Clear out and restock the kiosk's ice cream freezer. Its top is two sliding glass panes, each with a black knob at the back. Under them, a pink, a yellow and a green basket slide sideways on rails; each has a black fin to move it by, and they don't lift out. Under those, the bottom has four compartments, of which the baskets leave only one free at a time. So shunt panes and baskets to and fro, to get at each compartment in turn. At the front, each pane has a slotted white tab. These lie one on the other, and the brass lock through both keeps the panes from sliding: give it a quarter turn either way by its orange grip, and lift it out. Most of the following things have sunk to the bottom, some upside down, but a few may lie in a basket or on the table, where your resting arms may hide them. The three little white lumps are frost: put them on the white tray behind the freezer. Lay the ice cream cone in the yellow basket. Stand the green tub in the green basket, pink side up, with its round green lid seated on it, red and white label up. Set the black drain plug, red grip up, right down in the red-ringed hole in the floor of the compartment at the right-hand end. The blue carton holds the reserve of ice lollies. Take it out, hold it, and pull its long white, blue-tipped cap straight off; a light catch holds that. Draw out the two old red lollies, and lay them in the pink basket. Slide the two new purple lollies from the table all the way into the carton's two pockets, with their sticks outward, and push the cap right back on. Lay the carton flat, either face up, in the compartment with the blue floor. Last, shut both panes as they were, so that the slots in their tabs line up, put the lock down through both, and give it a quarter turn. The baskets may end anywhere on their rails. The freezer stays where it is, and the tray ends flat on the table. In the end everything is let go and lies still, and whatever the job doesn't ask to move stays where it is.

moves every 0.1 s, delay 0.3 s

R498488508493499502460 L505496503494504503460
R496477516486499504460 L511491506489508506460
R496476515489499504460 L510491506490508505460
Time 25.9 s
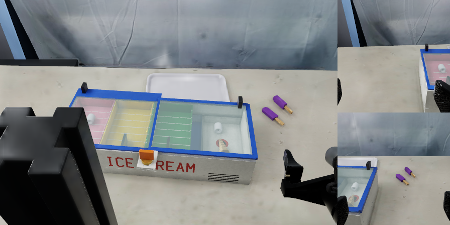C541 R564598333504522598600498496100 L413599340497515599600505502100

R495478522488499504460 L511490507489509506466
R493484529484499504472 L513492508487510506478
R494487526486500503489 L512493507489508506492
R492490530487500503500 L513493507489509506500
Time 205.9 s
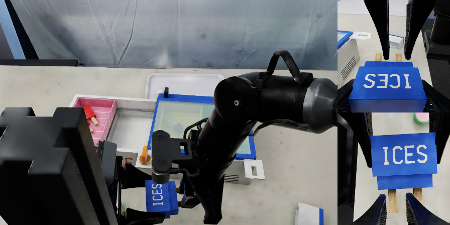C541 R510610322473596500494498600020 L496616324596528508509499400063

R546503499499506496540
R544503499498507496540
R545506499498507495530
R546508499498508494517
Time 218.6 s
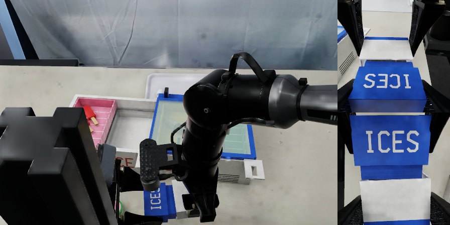C541 R511613325493600505490494599063 L495618323595531508509499400063

R493499497499503509490 L503494503
R496500497499503509490 L503494502
R499500497498503508490 L503494502
R501501496498502507490 L503494502
R502502496498502506490 L502495502
R504503496498501505490 L501497501
R506504496498501504490 L500498500
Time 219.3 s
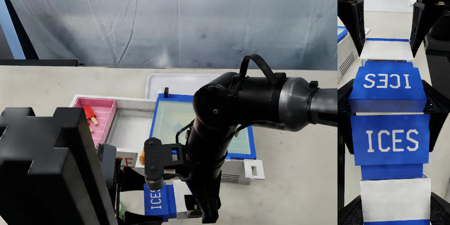C541 R511614325487599505493494600063 L496618324595530508509499400063

R506504496
R504503496
R502501497 L499502499
R502501497 L499503499
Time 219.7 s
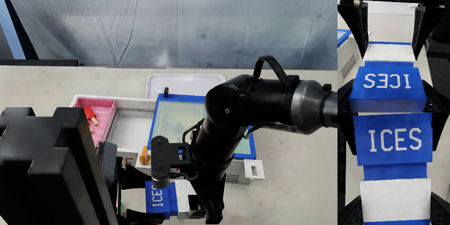C541 R512614325482598505494494600063 L496617324596528508508500400063

R502501497 L499503499
R502501497 L498503500
R502501497 L498503500
R501501498 L499502499
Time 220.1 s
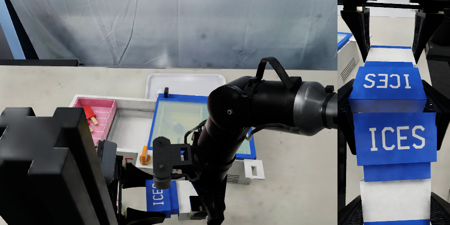C541 R512614325482598504495495600063 L497616324596528508509499400063

L499502499
L499502499
L499502499
L499502499
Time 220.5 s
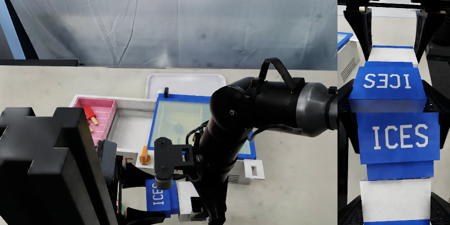C541 R513614324481598504495495600063 L497616324596528508509499400063

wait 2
R501498501500500498490
R502495503501500497490
R503493503501500496490
R503491505501500495490
R500493503501500496490
R496496502501500497490
R493499500
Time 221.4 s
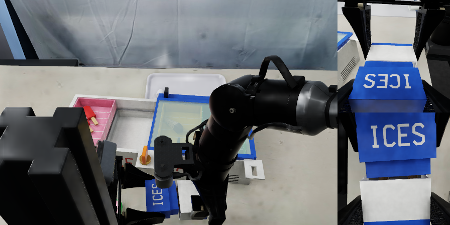C541 R513613324482598504495495600063 L496616324596528508509499400063

R491499500
R490499500
R489498501
R488498501
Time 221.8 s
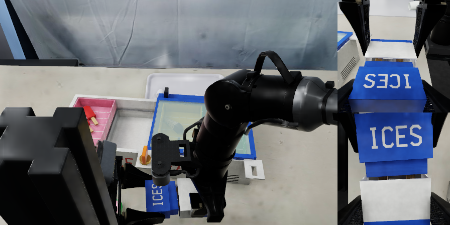C541 R512612324485599504496495600063 L496616324596528508509499400063

R486497501
R485497500 L501498501
R486497500 L501498501
R488496500 L501498501
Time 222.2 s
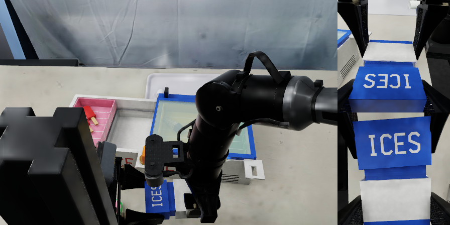C541 R511613324487599504496495600063 L496617324595529508509499400063

R488496500 L501498501
R490496501 L501498501
R491496501 L501498501
R491496501 L501498500
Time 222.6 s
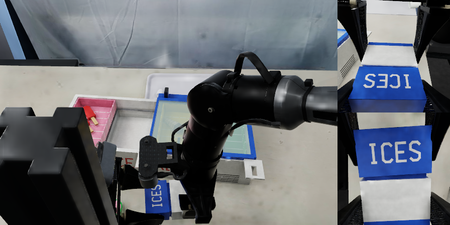C541 R509613324488599504496495600063 L496617324595529508509499400063

R492496501
R494497501
R494498500
R495498500
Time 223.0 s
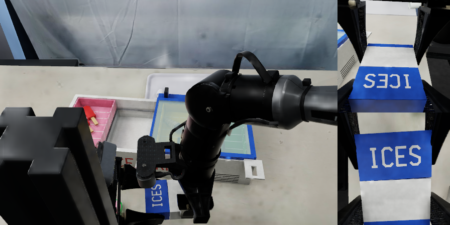C541 R508613324488599504495495600063 L496617324595529508509499400063

R495498501
R495498501
R495498501
R498499500500500501490
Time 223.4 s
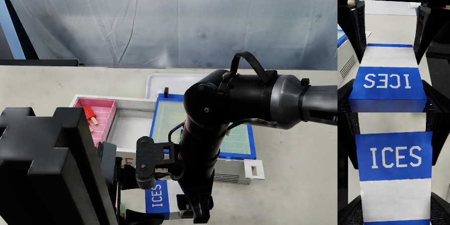C541 R508612324489599504494495600063 L496617324595529508509499400063

R500500499500500500490
L501499501500500500521
L501499500500500500521
L500499501500500500518
R503501500 L498503499
R504501501 L498504499
R504501500 L498504499
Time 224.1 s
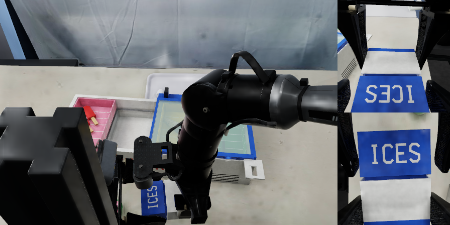C541 R507612324487599505494495600063 L497616324596528508508500400082

R504501500 L498504499
R504501500 L485497497
R503501500 L472490496
R503501500 L465487494
R510508503499506499490 L466490503502498504460
R516515505499512499490 L468491515503494506460
